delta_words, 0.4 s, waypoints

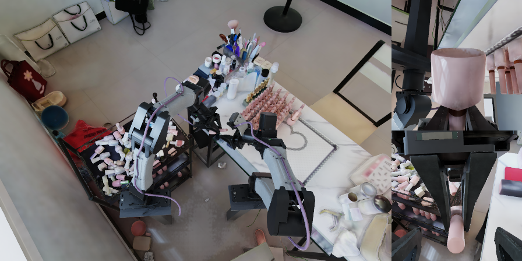R 117 809 415, -78 44 45, 51 3 86, 64. L 89 829 429, 64 68 -36, 48 2 88, 14. Camera 1067, -1 89 46, 100 1 0

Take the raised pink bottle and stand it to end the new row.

R left 2 up 7 tipaway 1 ccw 1 tipleft 1 close 64 L tipaway 0 close 14
